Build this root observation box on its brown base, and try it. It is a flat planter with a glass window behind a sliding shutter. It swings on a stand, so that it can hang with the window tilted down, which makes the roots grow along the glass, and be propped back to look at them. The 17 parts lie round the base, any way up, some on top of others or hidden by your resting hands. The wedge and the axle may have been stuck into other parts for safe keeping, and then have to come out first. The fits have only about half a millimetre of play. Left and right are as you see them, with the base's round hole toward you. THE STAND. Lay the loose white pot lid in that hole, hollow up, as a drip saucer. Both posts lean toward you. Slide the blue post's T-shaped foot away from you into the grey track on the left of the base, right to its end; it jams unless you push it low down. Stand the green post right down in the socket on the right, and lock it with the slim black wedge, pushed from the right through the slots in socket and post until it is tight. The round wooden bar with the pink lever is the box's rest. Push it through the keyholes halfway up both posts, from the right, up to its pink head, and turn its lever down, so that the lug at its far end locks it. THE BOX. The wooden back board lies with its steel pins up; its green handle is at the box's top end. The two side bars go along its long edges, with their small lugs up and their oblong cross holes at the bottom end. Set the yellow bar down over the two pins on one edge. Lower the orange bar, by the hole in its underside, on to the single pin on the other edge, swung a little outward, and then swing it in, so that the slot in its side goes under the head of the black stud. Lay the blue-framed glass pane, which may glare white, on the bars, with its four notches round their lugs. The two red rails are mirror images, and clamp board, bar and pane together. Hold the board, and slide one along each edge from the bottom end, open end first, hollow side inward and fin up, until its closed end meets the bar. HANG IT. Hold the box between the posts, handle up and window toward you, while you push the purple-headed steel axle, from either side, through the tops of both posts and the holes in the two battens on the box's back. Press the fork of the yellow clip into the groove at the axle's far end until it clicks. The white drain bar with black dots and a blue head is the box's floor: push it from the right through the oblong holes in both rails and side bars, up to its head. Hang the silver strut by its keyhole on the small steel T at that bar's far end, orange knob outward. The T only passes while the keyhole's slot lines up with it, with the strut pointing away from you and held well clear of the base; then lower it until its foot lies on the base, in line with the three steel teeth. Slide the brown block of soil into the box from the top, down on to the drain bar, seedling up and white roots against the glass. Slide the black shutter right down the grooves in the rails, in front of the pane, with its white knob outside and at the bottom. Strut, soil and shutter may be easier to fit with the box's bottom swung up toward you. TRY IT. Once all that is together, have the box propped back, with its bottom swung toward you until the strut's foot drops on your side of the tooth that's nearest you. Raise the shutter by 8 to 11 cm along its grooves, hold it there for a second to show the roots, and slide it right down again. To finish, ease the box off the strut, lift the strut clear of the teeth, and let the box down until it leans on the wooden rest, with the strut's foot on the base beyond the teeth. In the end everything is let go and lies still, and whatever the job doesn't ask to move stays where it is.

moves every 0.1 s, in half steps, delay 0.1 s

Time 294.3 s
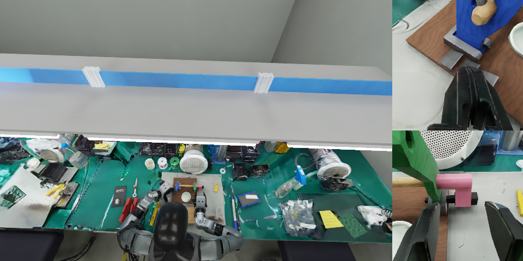C550 R512750333501529596600503498041e553724271 L469764342569555547557499418000e419728279

R499498488 L497508494
R501498488 L499508494
R501498490 L499508494
R499498492 L499508494
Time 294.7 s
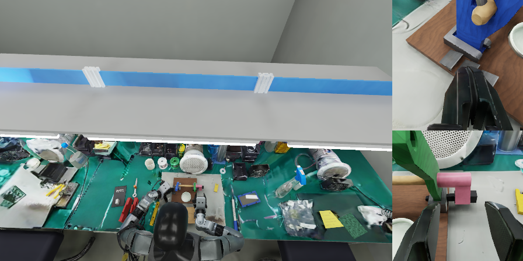C550 R512750331501529596600503498041e553724270 L469764342569555547557499418000e419728279

R499500494 L499508494
R500502496 L499508494
L499508494
L499508494
L499508494
L499508494
L497508494
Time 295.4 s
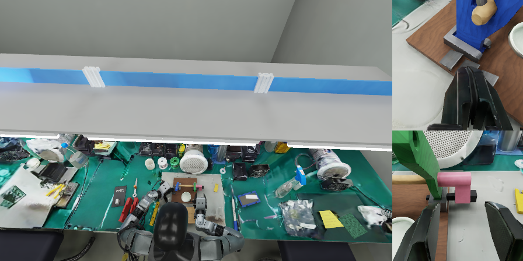C550 R512750331501529596600502498041e553724270 L469764342569555547557499418000e419728279

L497508494
L499508494
L499508494
L499508494
L497508494
R503500512493480493460 L497508494
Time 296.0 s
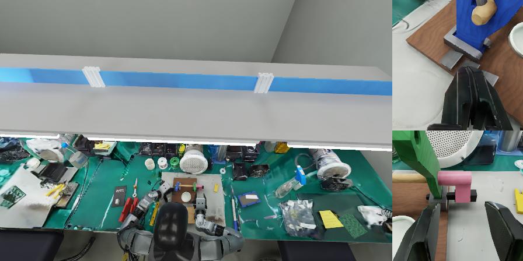C550 R512750331501528596600501499041e554723270 L469764342569555547557499418000e419728279

R504500524487458487460 L499508494
R502502524477446484474 L499508494
R496502518471446488493 L499508494
R495502508465448487500 L497508494
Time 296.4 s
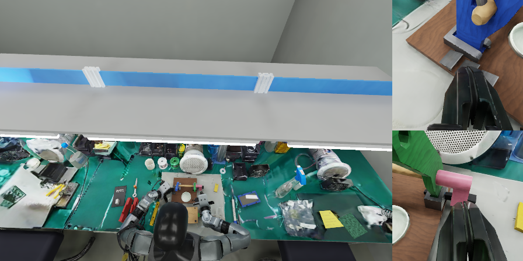C550 R514750334482537591597491523000e559713273 L469764342569555547557499418000e419728279

R498504504463450487500 L497508494
R500508500461450487500 L499508494
R504512502459452488500 L499508494
R505514506461454485500 L499508494
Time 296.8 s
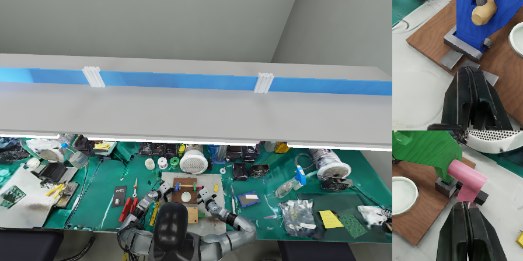C550 R514751335459558571583491555000e562701276 L469764342569555547557499418000e419728279

R507514507463454487500e487490535 L497508494
R501516510467450487500e479504540 L497508494
R495508516477446488500 L499508494
R498496522489466491500 L497508494
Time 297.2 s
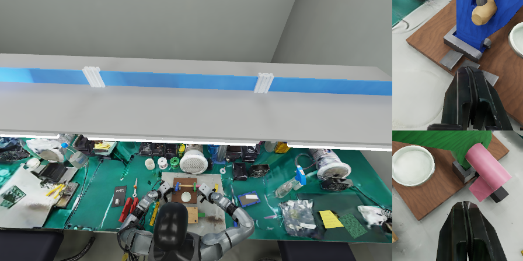C550 R513755335446574540560500580000e560699282 L469764342569555547557499418000e419728279

R507496515497488494500 L499508494
R505494508 L497508494
R499488510 L497508494
R499486512 L499508494
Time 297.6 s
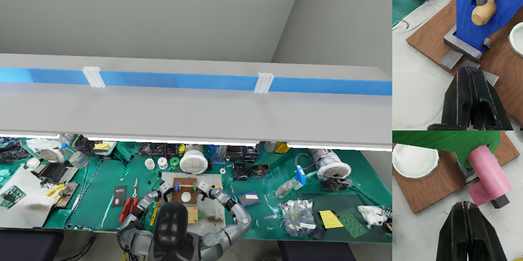C550 R513756336446578531551502586000e558699286 L469764342569555547557499418000e419728279

R499486512 L499508494
R499486512 L497508494
R499486512 L497508494
R499486512 L499508494
R499486512 L499508494
R499488512 L497508494
R499488512 L499508494
R499488512 L499508494
R497488514 L497508494
R498490518 L497508494
R496492518 L499508494
R496494518 L499508494
R497494514 L497508494
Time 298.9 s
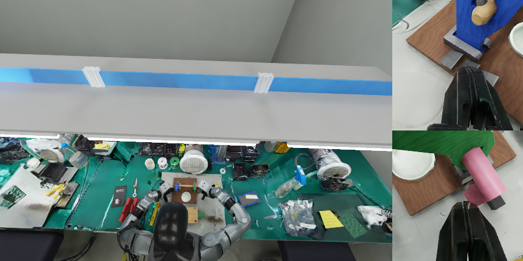C550 R513756337445578531552502586000e558700286 L469764342569555547557499418000e419728279

R497494512 L499508494
R497496512 L499508494
R495496514 L497508494
R495496514 L497508494
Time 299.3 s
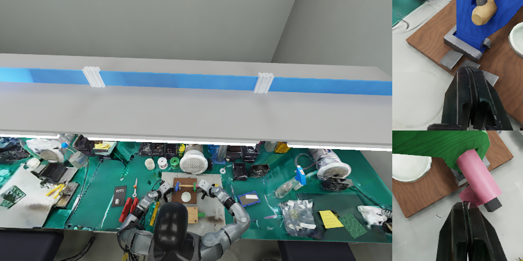C550 R513756338445578532552502586000e557700287 L469764342569555547557499418000e419728279

R497496512 L499508494
R497498510 L499508494
R497498512 L497508494
R497498514 L497508494
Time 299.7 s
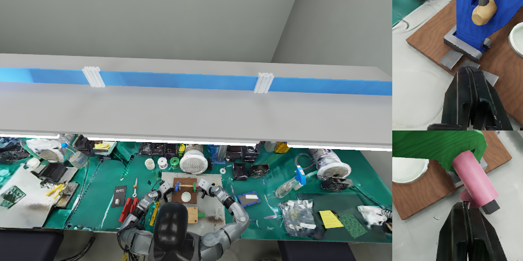C550 R513757339445578531551502586000e556701288 L469764342569555547557499418000e419728279

R497496514 L499508494
R497496514 L499508494
R497494514 L499508494
R497492512 L499508494
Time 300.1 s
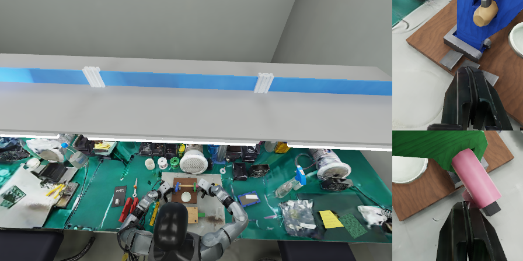C550 R513758340445578530551503586000e556702288 L469764342569555547557499418000e419728279

R497490512 L497508494
R497488512 L497508494
R497490512 L499508494
R497488512 L497508494
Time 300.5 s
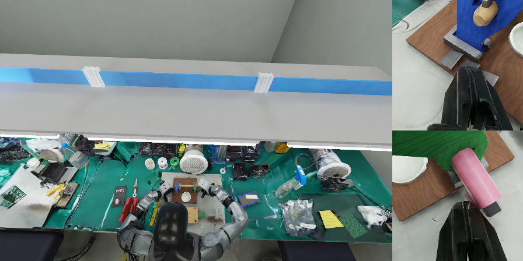C550 R513758340445578530551503586000e555702289 L469764342569555547557499418000e419728279

R497488512 L499508494
R497488512 L499508494
R497488512 L499508494
R497490512 L499508494
R497490510 L497508494
R497490510 L497508494
R497490510 L497508494
R499490512e499526492 L497508494
R499490512e494554482 L497508494
R503488512e486572477 L497508494
R505484514e478572480 L499508494
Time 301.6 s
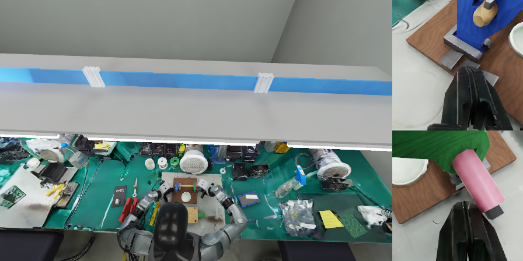C550 R512759340444577530551504586000e555707287 L469764342569555547557499418000e419728279

R509484513506502499500 L499508494
R513486513506504497500 L497508494
R509486511506502497500 L497508494
R503490510 L497508494
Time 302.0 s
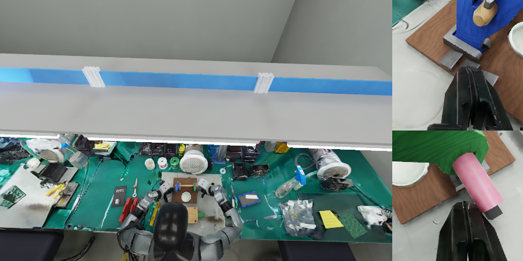C550 R512758340444577530551504586000e552715285 L469764342569555547557499418000e419728279

R501492508 L497508494
R501492508 L497508494
R501492508 L497508494
R501492508 L497508494
R501492508 L498508496
R501492508 L498508496
R501492508 L495508494
R501492508 L497508494
R499494506 L497508494
R498494504 L496508496
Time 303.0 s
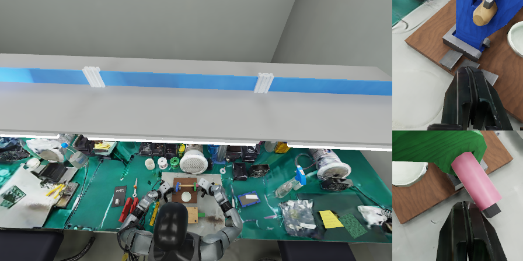C550 R513757341444577530551503586000e552715285 L469763342569555547556499417000e419728279

R498496504 L496508496
R498496502 L494510497
R498496502 L495510494
R498496502 L495508494
R498496502 L496508496
R498496502 L496510496
R498496502 L496510496
L495508494
L495508494
R513480483 L489486493500498500539
R527462464 L483464491502498500539
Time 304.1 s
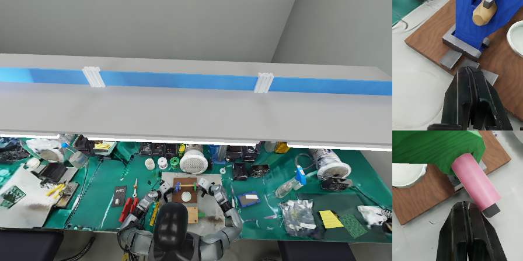C550 R513757341444577531551502586000e552715285 L469763342569555547556499417000e419728279

R543450446502506520500 L481454486502500498529
R546456430496508543500 L489442487506504495509
R559450439500510550500 L489436491516522503500
R570436452508508545500 L493436487523542512500
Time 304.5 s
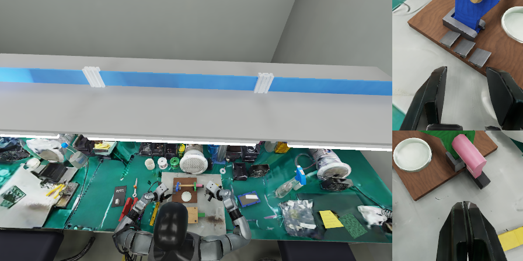C550 R523749334439570538556504583000e560712273 L463761336567560543557497418038e415724276

R581438457509508535500 L493446485528556520500
R589442456510508527500 L494450482532560521500
R588444450514510521500 L494458480532562521500
R587448442516512517500 L490462481530562521500
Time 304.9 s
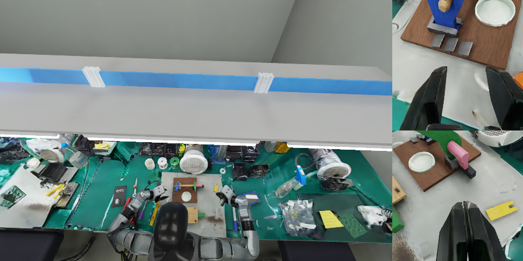C550 R538739327430554547560508580000e564709259 L460756331570566528529510405038e410717276

R578456427523516516500 L490464481530562523500
R571462416532520517500 L488470481530562523500
R543476438521514512500 L488474479528562524500e499488508
R518484472510506505500 L486476479528564524500
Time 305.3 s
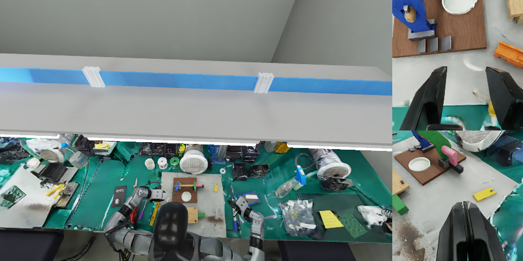C550 R552732315433540562568501573000e563708245 L457753326567574511492522403038e408713277

R503498488 L484476481530562523500
R499508484493500507500 L484478481530564523500
R499512484493500507500 L484484479528564526500
R499514484491500507500 L484486477528564526500
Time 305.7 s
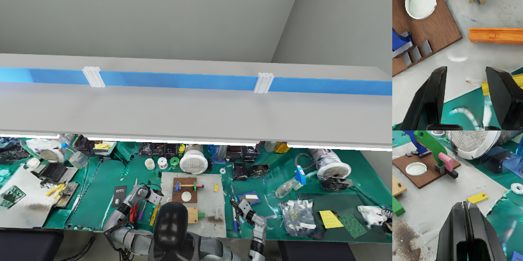C550 R554729315433537565569496573000e562709243 L453752320556583497454528415038e408711279

R499514484491500507500e503486494 L482490477528564526500
R499514484491500507500e503484494 L484492477526564524500
R499516484491500507500 L484494477526564524500
R499516484491500507500 L484496477526564526500e495468508
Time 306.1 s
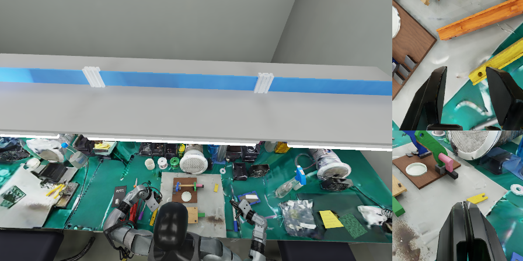C550 R553729315433537565568496573000e562707243 L449752316542590490427526437038e408709280

R500516482489500507500 L484498477526566526500e495466508
R501516484489500507500 L486502475524566524500
R501516484489500507500 L487510471522566522500
R499516484489500507500 L486508475524566524500
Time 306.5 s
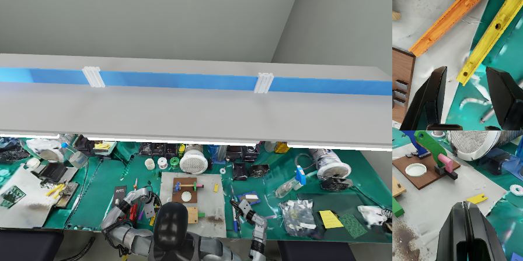C550 R554729315433536565568496573000e562707243 L445754310519598490405516473038e408705281

R499516484489500507500 L484512477522566524500
R499516484489500507500 L484514477522566526500
R498516482489500507500 L489508487516544517500e498486500
R499514484491500507500 L500500496509526507500e498486502
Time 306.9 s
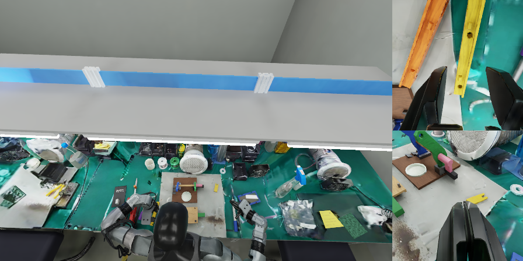C550 R554729315433536565568496573000e562707243 L442757306502600497400502508038e407705280

R499514484491500507500 L504494502504510500500
R499516484488500505500 L508496499502508496500
R499514484489500507500 L506494503504506496500
R498516482489500507500 L504494504504506498500
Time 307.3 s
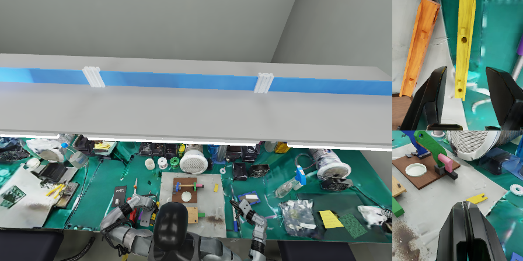C550 R554729315433537565568496573000e562707243 L441757305500600498401500514038e407703281

R498516482489500507500 L504492504504506498500
R499516484491500507500 L504492504504506498500
R498516482491500507500 L504492504502506498500
R498516482491502507500 L504492504502506498500
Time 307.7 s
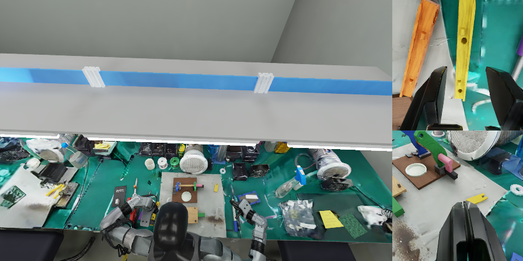C550 R554729315433536565568496573000e562707243 L441758305500600499401500514038e407703280

R500516482489502507500 L505494506502506498500
R498516482489500507500 L505492506502506498500
R501514484489500507500 L505492506504506498500
R501514484490500505500 L506492503504506496500
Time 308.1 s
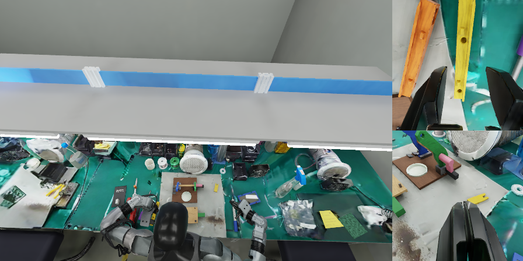C550 R553729315433536565568496573000e562707243 L441758305499600499401500514038e407704280

R501514484490502505500 L506492503504506496500
R501514484490502505500 L505492506504506498500
R499514484491500507500 L505492506504506498500
R501514484489500507500 L505492506504506498500
